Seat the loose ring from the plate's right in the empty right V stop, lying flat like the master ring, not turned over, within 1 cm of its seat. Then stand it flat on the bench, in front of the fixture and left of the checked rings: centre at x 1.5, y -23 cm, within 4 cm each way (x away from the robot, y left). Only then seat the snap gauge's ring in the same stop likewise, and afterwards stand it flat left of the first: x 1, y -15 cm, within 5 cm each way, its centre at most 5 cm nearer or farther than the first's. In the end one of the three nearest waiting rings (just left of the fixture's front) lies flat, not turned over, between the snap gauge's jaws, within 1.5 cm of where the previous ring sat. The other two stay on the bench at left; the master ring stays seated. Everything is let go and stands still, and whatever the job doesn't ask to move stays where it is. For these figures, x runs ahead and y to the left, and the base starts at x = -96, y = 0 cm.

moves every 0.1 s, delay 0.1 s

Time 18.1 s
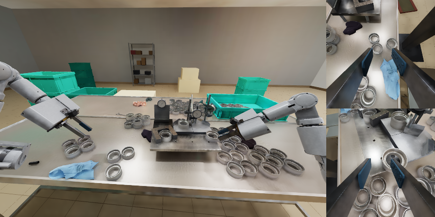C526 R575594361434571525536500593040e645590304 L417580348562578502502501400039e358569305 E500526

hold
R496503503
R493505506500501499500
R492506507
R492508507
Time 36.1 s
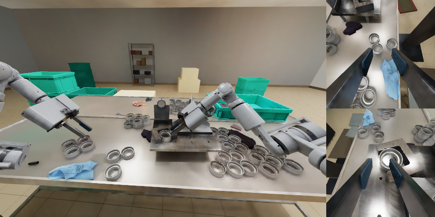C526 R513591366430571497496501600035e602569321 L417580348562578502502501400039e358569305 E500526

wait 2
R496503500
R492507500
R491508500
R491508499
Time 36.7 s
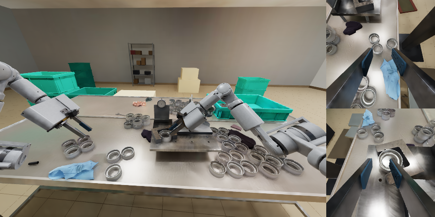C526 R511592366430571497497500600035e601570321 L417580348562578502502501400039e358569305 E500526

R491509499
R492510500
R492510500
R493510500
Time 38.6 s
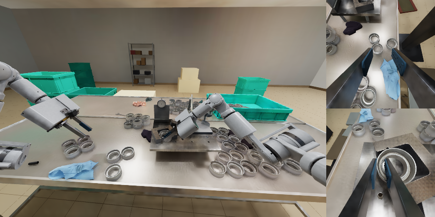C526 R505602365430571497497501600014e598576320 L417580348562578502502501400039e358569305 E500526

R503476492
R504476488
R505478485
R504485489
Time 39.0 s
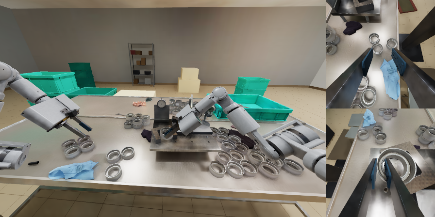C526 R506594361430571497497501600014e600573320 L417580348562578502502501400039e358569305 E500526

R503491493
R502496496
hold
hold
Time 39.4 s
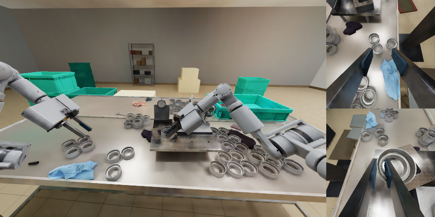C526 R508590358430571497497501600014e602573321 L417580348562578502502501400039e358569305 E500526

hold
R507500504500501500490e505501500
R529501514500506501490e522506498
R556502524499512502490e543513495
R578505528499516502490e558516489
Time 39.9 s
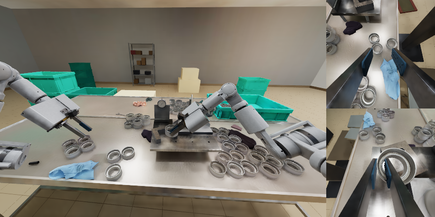C526 R520590364429570504506501600014e612575319 L417580348562578502502501400039e358569305 E500526

R591507525500518501490e566516482
R595508519500518499490e566514477
R588508511500517498490e558510474
R570507504500513498490e546506476
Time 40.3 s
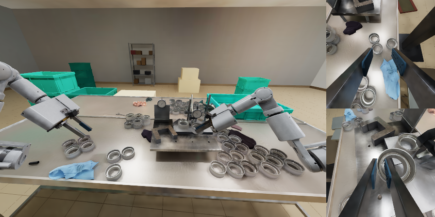C526 R557593372432570522532501595014e635580312 L417580348562578502502501400039e358569305 E500526

R543505500500508498490e528503484
R516502499500503499490e511501493
R503500500
hold
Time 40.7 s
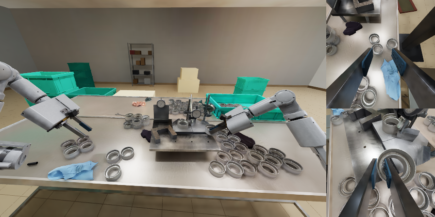C526 R568595372435572526538501592014e644581307 L417580348562578502502501400039e358569305 E500526

hold
hold
R498501504
R497502507
R496502510
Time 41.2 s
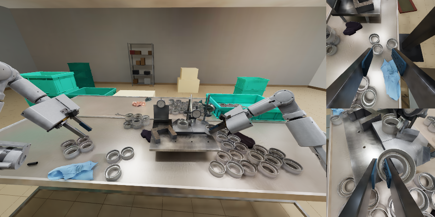C526 R568595374435572526538501592014e643581308 L417580348562578502502501400039e358569305 E500526

R495502511
R495502511
R495502511
R494502511
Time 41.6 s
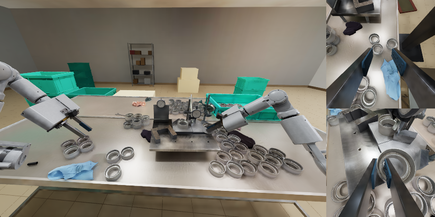C526 R566596378435572526538501592014e640580310 L417580348562578502502501400039e358569305 E500526

R494502511
R494502511501500500490
R494502511
R496501507
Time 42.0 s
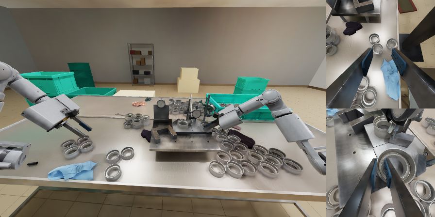C526 R563597383435572526538500592014e637579312 L417580348562578502502501400039e358569305 E500526

R496501505
R496501507
R496501507
R496501506
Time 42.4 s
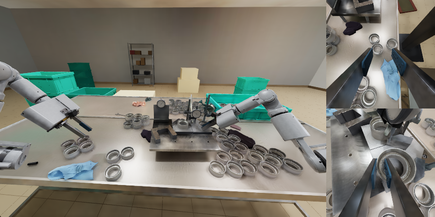C526 R562597386435572526538500592014e634578313 L417580348562578502502501400039e358569305 E500526

R496501506
R497501506
R497500505
R497501504
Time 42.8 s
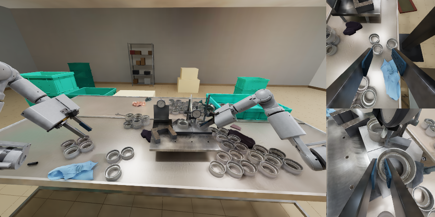C526 R560598388435572526538500592014e632577314 L417580348562578502502501400039e358569305 E500526

R497501504
R498501504
R498500504
R498500503
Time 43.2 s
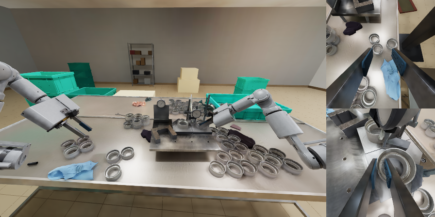C526 R559598390435572526538500592014e630577315 L417580348562578502502501400039e358569305 E500526

R498501502
R498501502
R499500502
R499500502
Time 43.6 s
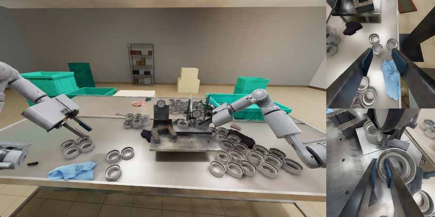C526 R559598390435572526538500592014e630576315 L417580348562578502502501400039e358569305 E500526

R498500502
R498500502
R499501502
R499501502
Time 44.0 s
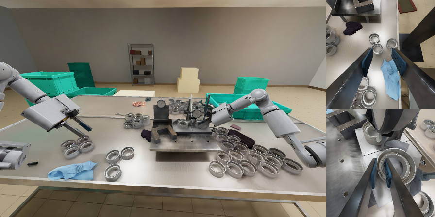C526 R558598391435571527538500592014e629576316 L417580348562578502502501400039e358569305 E500526

R499501502
R499501502
R498500502
R498500502
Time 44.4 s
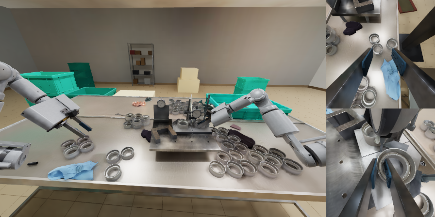C526 R558598392435571526538500592014e628576316 L417580348562578502502501400039e358569305 E500526

R499501502
R500501501500499500519
R500500501500499500519
R500500501500500500513
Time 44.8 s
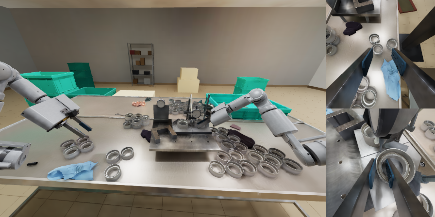C526 R557598393435571526537500593031e627575316 L417580348562578502502501400039e358569305 E500526

hold
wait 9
R500502500500500500495
R500505500500500500495
R500504500500500500470
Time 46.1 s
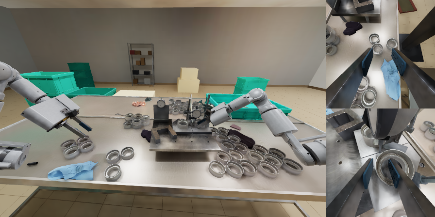C526 R557598393435571526537500593029e627575316 L417580348562578502502501400039e358569305 E500526

R500501500500500500472
R500500500500500500483
R500500500500500500485
R500500500500500500485
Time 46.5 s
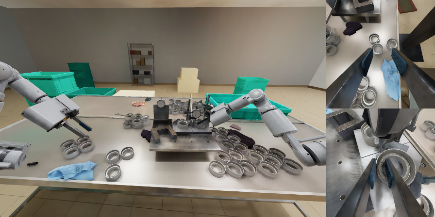C526 R557598393435571526537500593017e627575316 L417580348562578502502501400039e358569305 E500526

R500500500500500500485
R502497497
R503493495
R505493492500500500486
R506495490500500500487
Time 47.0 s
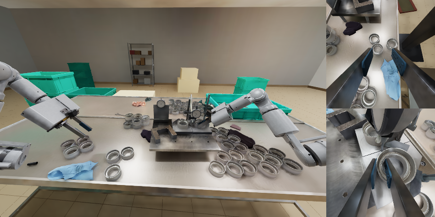C526 R558597391435572526537500593015e629576316 L417580348562578502502501400039e358569305 E500526

R506496490501500500487
R506498490
R504500494
R504499495
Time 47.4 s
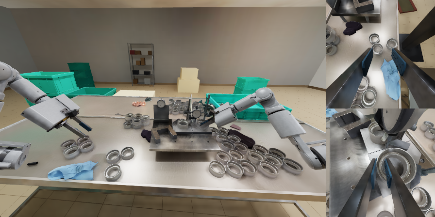C526 R560596387435571526537499593015e632577314 L417580348562578502502501400039e358569305 E500526

R505499492
R504500493
R505493493
R506486490
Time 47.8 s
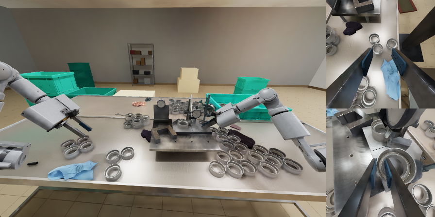C526 R562596384435571526537500593015e635578313 L417580348562578502502501400039e358569305 E500526

R507483489
R507483489
R504490494
R501497499
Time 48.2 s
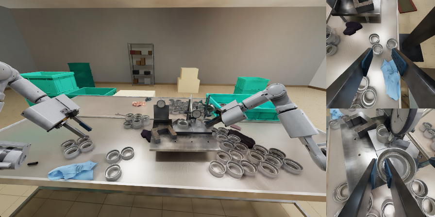C526 R565589380435571526537500593015e638575312 L417580348562578502502501400039e358569305 E500526

hold
hold
R499499499e501499500
R495498495502500499490e505499497
R490497488504500498490e511500494
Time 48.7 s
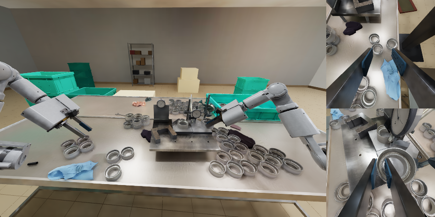C526 R564589379436572527537499593015e639575311 L417580348562578502502501400039e358569305 E500526

R484498479505500499490e516501491
R479502469505498499490e520501488
R475508457503496499490e521500486
R473514447501495500490e521499485
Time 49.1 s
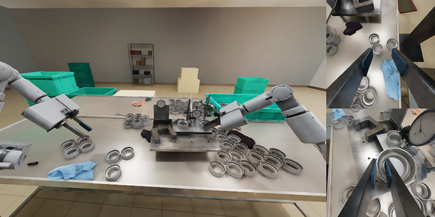C526 R555589366436571530535493593015e646575307 L417580348562578502502501400039e358569305 E500526

R474519439499494501490e521499484
R478521436496493501490e519499485
R484521440495494500490e515498487
R489518451495496500490e512499490
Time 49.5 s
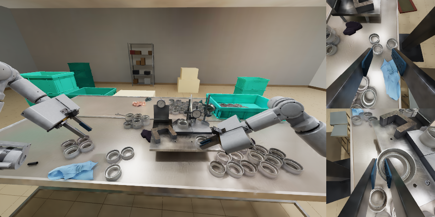C526 R546598339433571520527498596015e653574301 L417580348562578502502501400039e358569305 E500526

R494511470497497500490e507500494
R498504489e503500497
R500500498
hold
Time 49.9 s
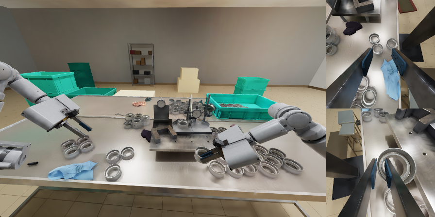C526 R545600332433572517524500597015e656574299 L417580348562578502502501400039e358569305 E500526

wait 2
R500504500499500501490
R500508500
R500512500
R500513500
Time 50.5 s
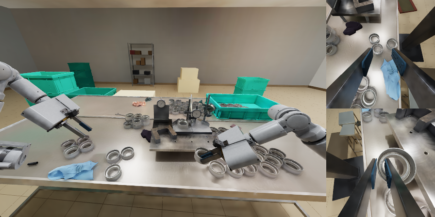C526 R545603332432571516524501597015e657575298 L417580348562578502502501400039e358569305 E500526

R500513500e505500495
R500512500e506498494
R501511501
R500512501
